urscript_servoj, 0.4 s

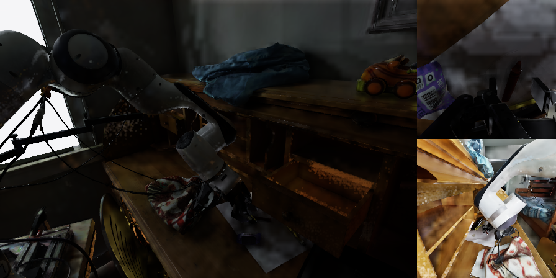R joints 40 54 -23 -97 133 192 -70, 650 66 18, 53 -22 -82, 54 83 13, 40. Camera 369 -393 521, 28 88 -39, 94 -33 -7
servoj([0.7015, 0.9357, -0.4089, -1.6878, 2.3280, 3.3537, -1.2175])
rq_move(132)

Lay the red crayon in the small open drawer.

servoj([0.6954, 0.9247, -0.4016, -1.6982, 2.3221, 3.3532, -1.2184])
rq_move(134)
